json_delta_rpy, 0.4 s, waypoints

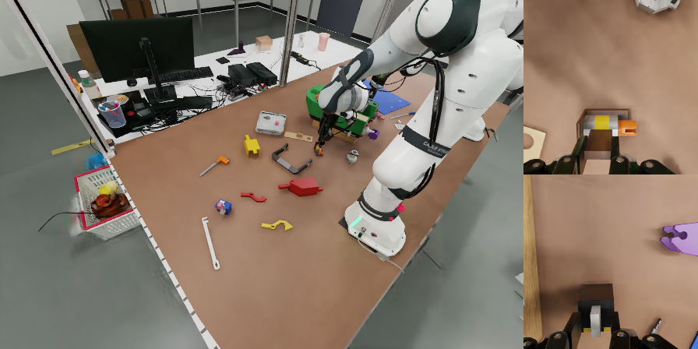R 416 -140 82, 1 0 -100, 24 -97 0, 31. L 374 351 73, 0 1 -100, -81 59 0, 25. Camera -50 1170 752, 47 -48 -74, -66 -75 7

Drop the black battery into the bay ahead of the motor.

{"right": {"position": {"x": 1.2, "y": 1.0, "z": -2.6}, "rotation": {"roll": 0.0, "pitch": 0.8, "yaw": 0.9}, "grip": 0.00}, "left": {"position": {"x": 1.6, "y": -1.1, "z": -0.8}, "rotation": {"roll": -0.4, "pitch": 0.4, "yaw": 0.0}, "grip": 0.00}}
